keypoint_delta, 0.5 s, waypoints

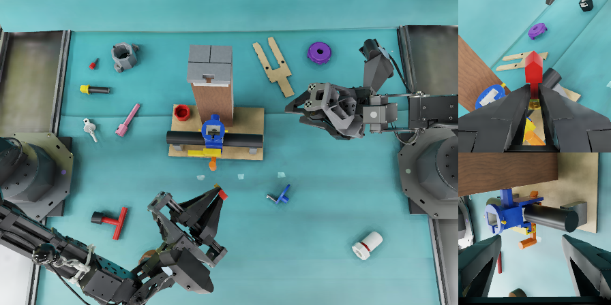R 116 609 241, -72 65 26, 64 76 -11, 47. L -34 613 90, 64 13 76, 62 49 -61, 5. Camera 784, -2 96 26, 100 2 0

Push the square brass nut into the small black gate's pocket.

R615575573481455489472444566 L500500500497498503503503497
